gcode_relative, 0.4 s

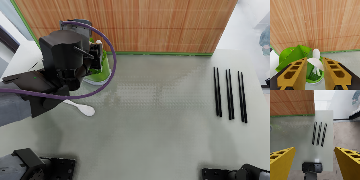R 277 -351 312, 45 2 -89, 0 -100 -3, 93. L 378 171 209, 94 3 -35, 0 -100 -9, 33. Camera 61 -4 543, 43 5 -90, 6 -100 -3

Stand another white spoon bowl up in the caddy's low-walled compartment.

T2 G91 G1 X-1.1 Y0.6 Z-17.6 A0.8 B0.8 C0.1 S15.9
